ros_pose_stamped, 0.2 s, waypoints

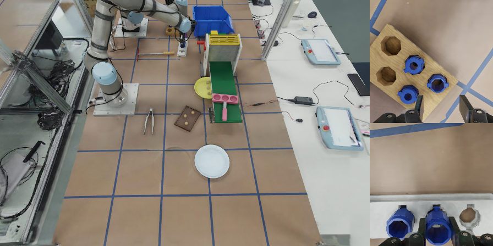R 420 113 45, 1 0 -100, -12 -99 0, 32. L 331 412 112, 0 0 -100, -53 85 0, 49. Camera 427 -1124 998, 0 50 -87, 100 -1 -1
right_pose: {position: {x: 0.4200, y: 0.1128, z: 0.0455}, orientation: {x: 0.998, y: -0.061, z: 0.007, w: 0.001}}
right_gripper: {position: 0.0322}
left_pose: {position: {x: 0.3309, y: 0.4119, z: 0.1123}, orientation: {x: -0.275, y: 0.961, z: -0.001, w: 0.001}}
left_gripper: {position: 0.0494}

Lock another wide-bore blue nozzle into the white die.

right_pose: {position: {x: 0.4200, y: 0.1128, z: 0.0406}, orientation: {x: 0.998, y: -0.062, z: 0.006, w: 0.000}}
right_gripper: {position: 0.0000}
left_pose: {position: {x: 0.3307, y: 0.4118, z: 0.1123}, orientation: {x: -0.275, y: 0.962, z: -0.001, w: 0.001}}
left_gripper: {position: 0.0499}
